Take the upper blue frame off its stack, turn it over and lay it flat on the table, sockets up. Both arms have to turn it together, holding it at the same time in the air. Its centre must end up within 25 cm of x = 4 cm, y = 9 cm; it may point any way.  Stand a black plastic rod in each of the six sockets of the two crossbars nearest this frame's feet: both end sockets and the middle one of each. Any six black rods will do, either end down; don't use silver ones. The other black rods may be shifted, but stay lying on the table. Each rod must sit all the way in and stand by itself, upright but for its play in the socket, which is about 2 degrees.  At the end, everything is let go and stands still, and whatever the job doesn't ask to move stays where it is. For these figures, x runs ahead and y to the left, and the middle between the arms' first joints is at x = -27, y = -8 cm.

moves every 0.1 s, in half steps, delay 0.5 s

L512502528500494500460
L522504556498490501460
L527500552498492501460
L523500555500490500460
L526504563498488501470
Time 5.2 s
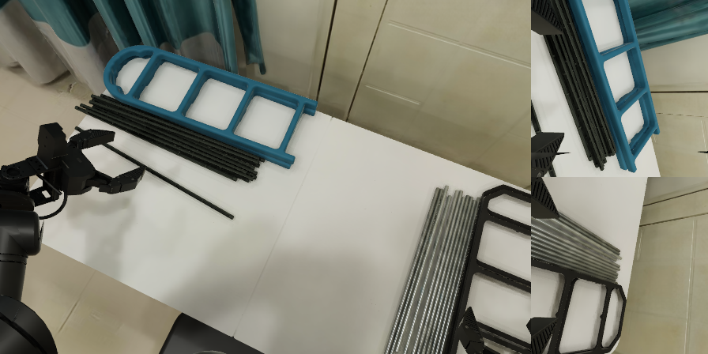C567 R607689267513557581599498485108e548639144 L427692349559556559570502428108e400648228

L533504571497486499480e515506554
L523500549500492500490e504502537
L522504545498492501500
L522510558496486501500
L533504571498484501500
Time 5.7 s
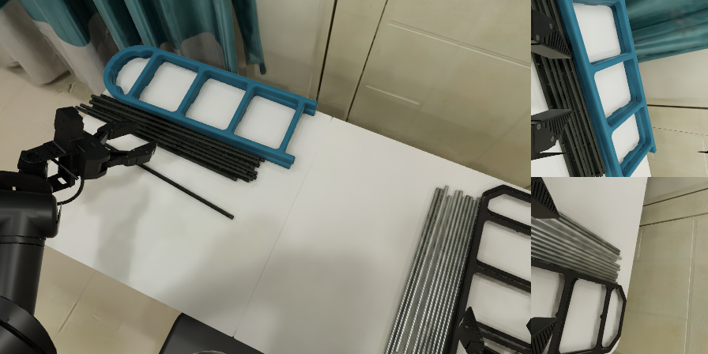C567 R607689267513557581599498485108e548639144 L431694360553557563576502435058e403650236

L525502547500490500500
L524506545497488499500
L522516558496480499500
L535510564497480499500
L526506546498488501500e522496539
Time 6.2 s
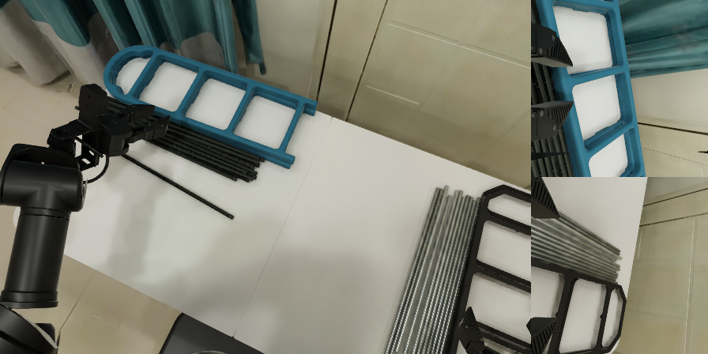C567 R607689267513557581599498485108e548639144 L437696375545559567583501444043e408652247

L519508536498492501500e509492533
L511514532498494501500
L516514528499494498500
L513510525
L511510519498496501500
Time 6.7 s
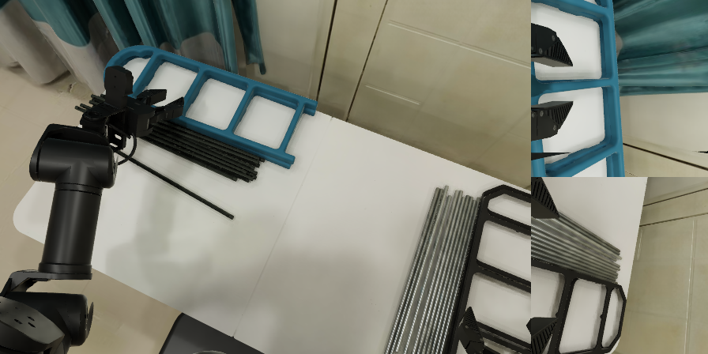C567 R607689267513557581599498485108e548639144 L442698387535560571589500455043e417653257

L506506517
L509504514e496494514
L506506513500498500500e493494511
L503506514
L506506513500498500500
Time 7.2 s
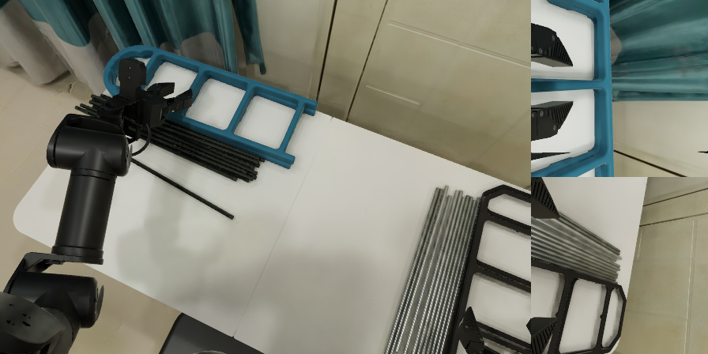C567 R607689267513557581599498485108e548639144 L445701395531561573592500461043e421652264

L503502509
L501500504
hold
hold
hold
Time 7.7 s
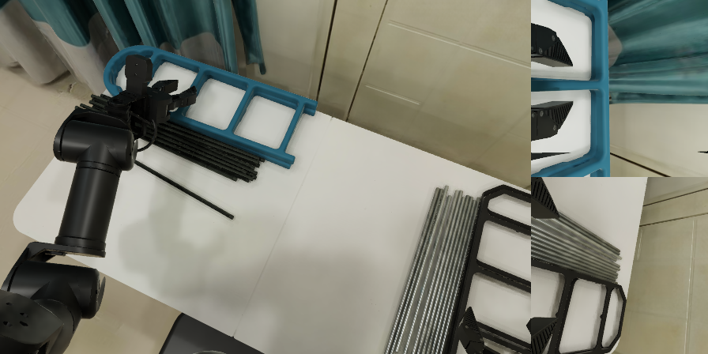C567 R607689267513557581599498485108e548639144 L447703398530562573593500462043e421651267

L504514505
L507524508
L509526507
L506514504
L503510503
L504512505
L504514505
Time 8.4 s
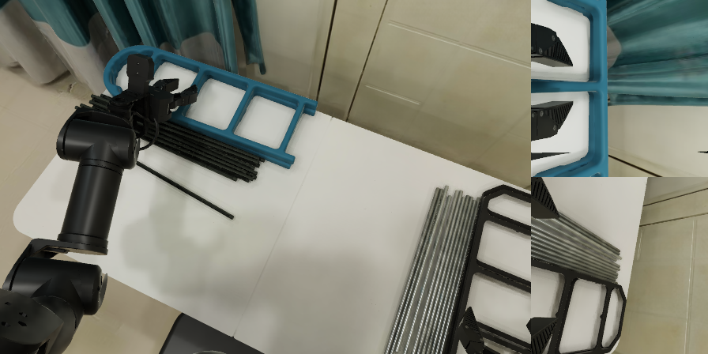C567 R607689267513557581599498485108e548639144 L447704400529561573593500463043e422650269

L504514505e493494511
L502514506e493494509
L499514504
L499506504
hold
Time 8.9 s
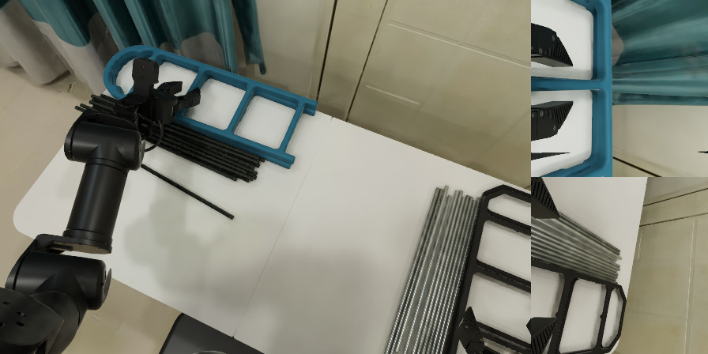C567 R607689267513557581599498485108e548639144 L449708401529562573593500463043e423650271

hold
hold
L498498501500500500460
L498498501500500500460
L500498500500500500467
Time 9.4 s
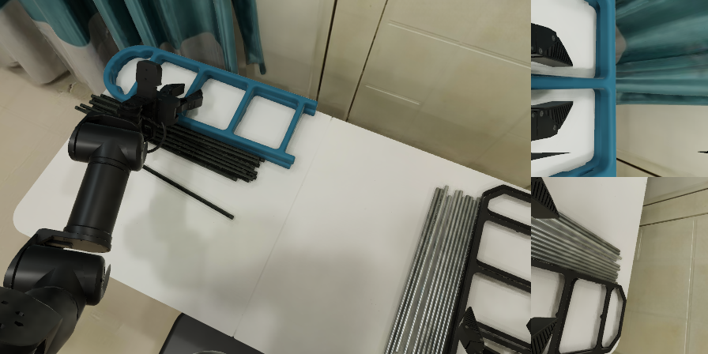C567 R607689267513557581599498485108e548639144 L449711402529562573593500463043e423649272

L500498500500500500486
L500498500500500500485
L500498500500500500485
R496496508515494501460 L500484500
R491492516531488504460 L502470499
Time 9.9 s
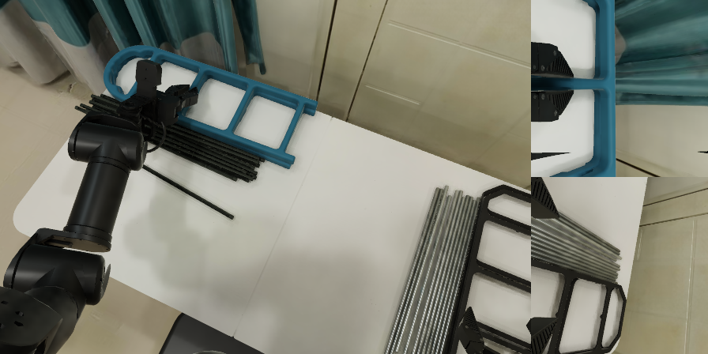C567 R607689267513557581599498485108e548639144 L449711402529562573593500463016e423649272

R485498518529492509460e513494495 L516448497
R483494525524494513460e527496499 L529438492501500497490
R477488531520490510474 L539436491
R475488532519492512483 L549450483499500492490
R473484537520494516493 L557460476496500489490
R476486534519494517500e525506512 L555468475496502489490e505506490
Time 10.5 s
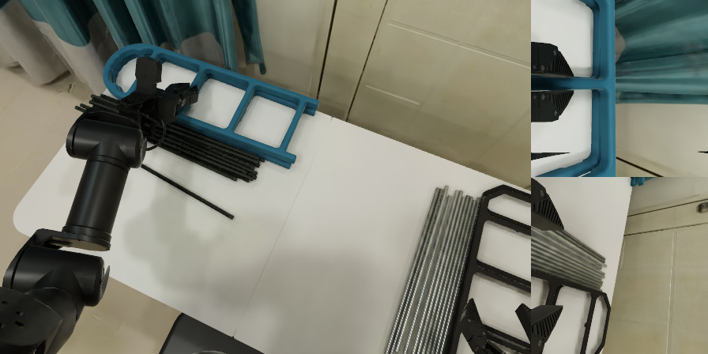C567 R606687270508545589600502491080e547639144 L450708401529563572593500463016e423649272

R476484534519494519500e531502510 L553468475499502490490e502506489
R471486533518492521500 L555472470497502491490
R472488529515494520500 L556478472497502491490
R474486530515494520500 L555478470497502491490
R469484534515494524500e515510520 L558476465497502491490
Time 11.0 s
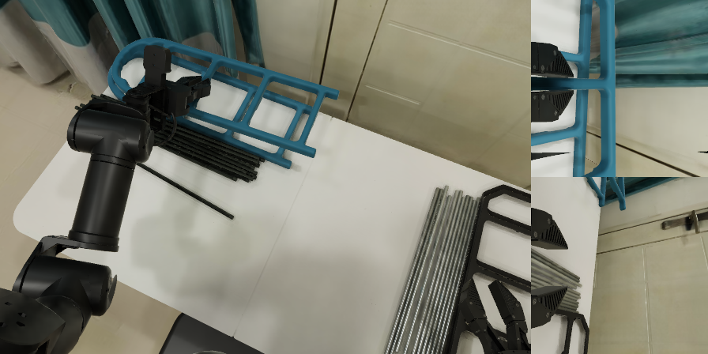C567 R600683277497528596599515498046e550641147 L461696397533562571593494463016e426651268

R474486528514496521500e522504514 L549478470497502491490e500504487
R469486528512494521500 L547478471497502491490e496504489
R464486530514492527500 L545480465497502492490
R473486526510494522500 L545482470499502492490
R473490526510494522500 L546480467497502491490
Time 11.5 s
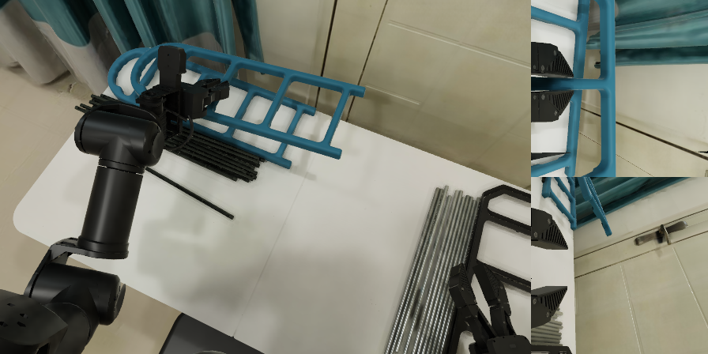C567 R593680285488512599594533507046e553644152 L474690390538562569591485462016e429653265

R466484529512494530500e510508522 L548478460494500489490e505506483
R472490522508496523500e515502512 L539480472497500492490e492502490
R467490522507494521500 L530484471498502494490
R463484528510492530500 L539476461497502491490
R454482533511490538500 L551468453496502489490
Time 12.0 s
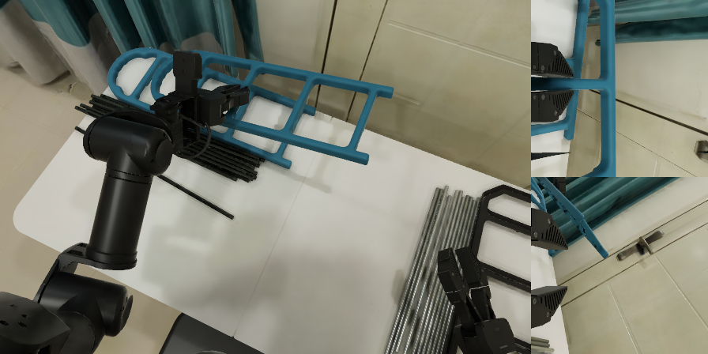C567 R587676291483500599586548515046e555646156 L485685384544560567590478461016e431654262

R456480532511492537500e503510527 L546468455496500489490e505506477
R456480532511492537500e507508525 L540468457499500490490e493504479
R454484531511490537500 L532474457497502492490
R457482528509490537500 L533472455
R457480528509490537500 L530468458
